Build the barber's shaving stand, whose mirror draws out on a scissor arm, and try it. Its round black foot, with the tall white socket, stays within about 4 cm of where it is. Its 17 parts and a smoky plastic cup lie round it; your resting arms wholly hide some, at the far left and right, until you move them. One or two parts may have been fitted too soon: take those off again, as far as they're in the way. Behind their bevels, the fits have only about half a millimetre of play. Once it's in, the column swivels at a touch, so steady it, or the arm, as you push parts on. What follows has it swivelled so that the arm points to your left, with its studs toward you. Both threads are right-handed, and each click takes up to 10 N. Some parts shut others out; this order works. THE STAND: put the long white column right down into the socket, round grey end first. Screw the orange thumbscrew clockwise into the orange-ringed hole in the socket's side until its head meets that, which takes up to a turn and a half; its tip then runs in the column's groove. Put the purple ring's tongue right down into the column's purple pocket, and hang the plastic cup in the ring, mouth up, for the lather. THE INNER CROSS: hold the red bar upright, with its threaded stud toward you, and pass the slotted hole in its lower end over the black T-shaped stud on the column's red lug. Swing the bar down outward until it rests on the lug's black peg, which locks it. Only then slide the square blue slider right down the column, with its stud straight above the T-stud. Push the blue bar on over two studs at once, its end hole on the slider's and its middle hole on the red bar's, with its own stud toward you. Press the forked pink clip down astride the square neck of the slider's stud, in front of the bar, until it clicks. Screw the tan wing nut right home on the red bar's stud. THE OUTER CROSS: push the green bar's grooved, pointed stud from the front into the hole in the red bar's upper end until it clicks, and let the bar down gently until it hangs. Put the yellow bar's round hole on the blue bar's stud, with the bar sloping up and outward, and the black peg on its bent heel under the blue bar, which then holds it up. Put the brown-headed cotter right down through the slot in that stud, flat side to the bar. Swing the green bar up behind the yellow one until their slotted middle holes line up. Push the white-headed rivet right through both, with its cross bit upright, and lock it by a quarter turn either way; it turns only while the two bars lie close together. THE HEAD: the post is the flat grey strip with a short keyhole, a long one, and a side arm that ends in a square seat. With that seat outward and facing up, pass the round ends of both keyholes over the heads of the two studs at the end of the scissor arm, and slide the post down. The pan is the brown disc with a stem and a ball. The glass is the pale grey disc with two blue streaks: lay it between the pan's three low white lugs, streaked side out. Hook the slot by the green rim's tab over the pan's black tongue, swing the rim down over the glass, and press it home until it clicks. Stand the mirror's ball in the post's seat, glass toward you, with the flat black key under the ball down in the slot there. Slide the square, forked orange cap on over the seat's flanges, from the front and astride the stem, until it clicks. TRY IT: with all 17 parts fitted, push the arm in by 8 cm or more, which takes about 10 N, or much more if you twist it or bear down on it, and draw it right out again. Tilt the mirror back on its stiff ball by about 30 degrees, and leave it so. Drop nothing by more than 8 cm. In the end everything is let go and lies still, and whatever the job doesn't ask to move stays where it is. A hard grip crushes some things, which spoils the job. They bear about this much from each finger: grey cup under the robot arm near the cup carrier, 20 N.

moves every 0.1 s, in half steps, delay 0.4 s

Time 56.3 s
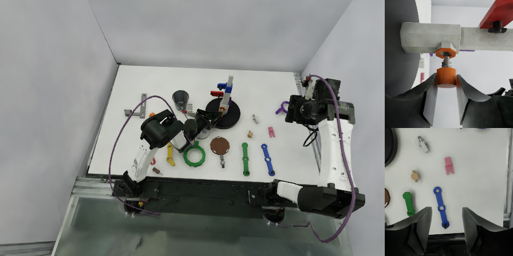C562 R600670357506583556599500489045 L533706388565500576497400502026

L500506500
L500506500
hold
hold
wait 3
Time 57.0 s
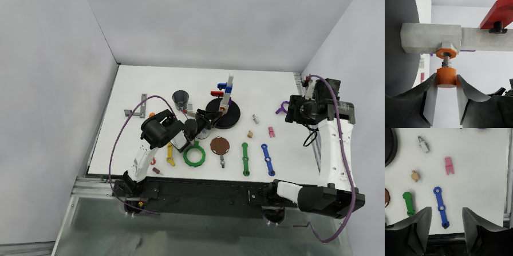C562 R600670357506583556599500489045 L533706388565500576497400502026

L500496500
L500496500
hold
hold
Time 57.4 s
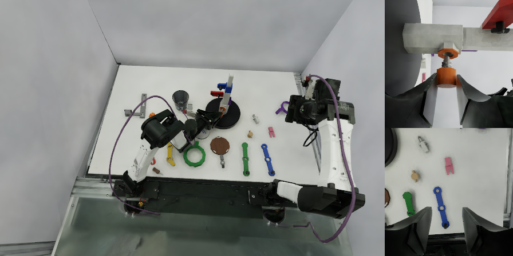C562 R600670357506583556599500489045 L533707388565500576498400502026

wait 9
L500496502
L502496506
L502496508
L505498512
L503502514
L503506518498498502490
L503504516
L501504514
L499502512
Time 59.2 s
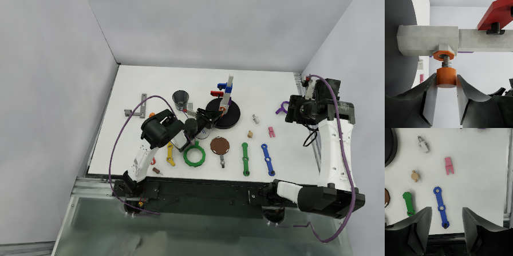C562 R600670357506583556599500489045 L533706388565499576497400500026

L497502512
L497500510
L497500510
L496500508
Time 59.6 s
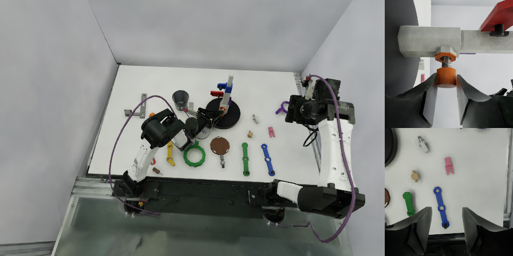C562 R600670357506583556599500489045 L534706389566500575498400501026

L498500506
L498500504
hold
hold
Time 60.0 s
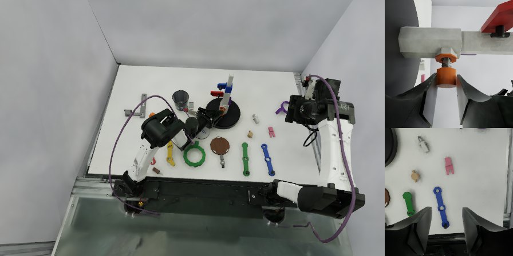C562 R600670357506583556599500489045 L534706390566500576498400501026

L500500502507500516490
L500502504512498529490
L500502504518498543490
L500500500519500551490
L500500498519498557490
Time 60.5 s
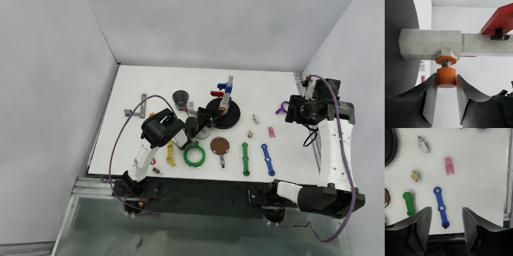C562 R600670357506583556599500489045 L534706390565500576499400501026

L498500498521498559490
L498500498521498561490
L498500500523496561490
L498502500521496561490
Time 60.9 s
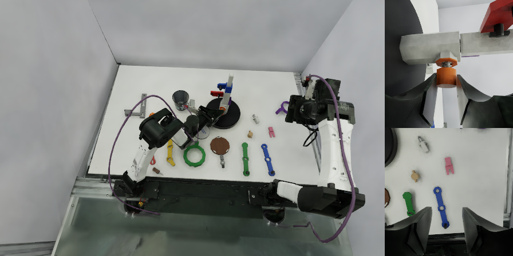C562 R600670357506583556599500489045 L534707391565503576514401493026

L496502500523494561490
L494502504523494561490
L494502504523494561490
L494502504523494561490
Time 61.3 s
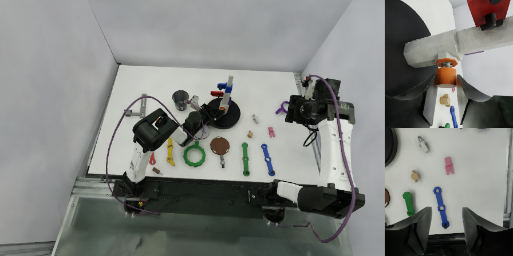C562 R600670357506583556599500489045 L535706391563511577538409482026

L494502502521494561490
L494502502522496563490
L494502502522496563490
L494502502522498563490
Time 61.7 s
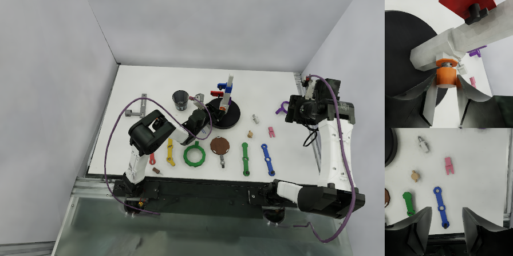C562 R600670357506583556599500489045 L535706391559517579559424472026

L496502500521498561490
L498502498521500559490
L498502498521500559490
L498502498521500559490
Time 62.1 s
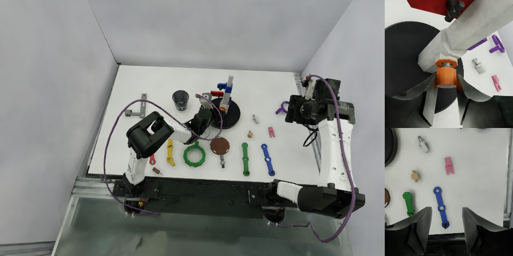C562 R600670357506583556599500489045 L535706391552523582577446466026

L498502498521500559490
L496502500523500557490
L494502502523498557490
L496502502523498557490
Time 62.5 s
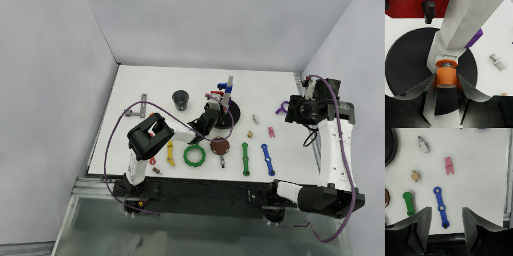C562 R600670357506583556599500489045 L535706391545527585588472462026

L496502500523498557490
L496502500523498557490
L498502500523498555490
L496502500523498555490
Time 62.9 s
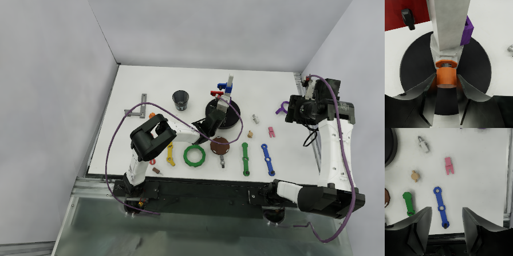C562 R600670357506583556599500489045 L536706391538528588592500460026

L496502500523498557490
L498502500523500557490
L498502500523500557490
L498502500523500555490
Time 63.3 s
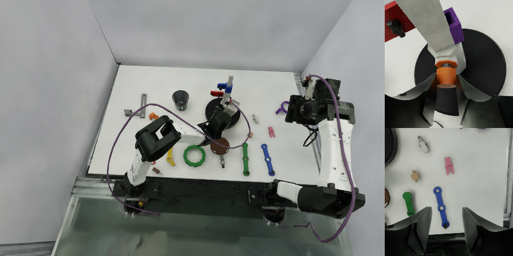C562 R600670357506583556599500489045 L536707391531527591588528462026

L498502500523500555490
L498502500523498555490
L498502500523498555490
L496502500523498555490
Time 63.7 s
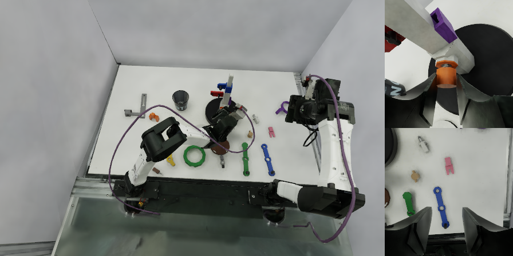C562 R600670357506583556599500489045 L536707391524523594577554467026

L496502500523500555490
L496500500521500555490
L498500500521500555490
L498500500521498557490
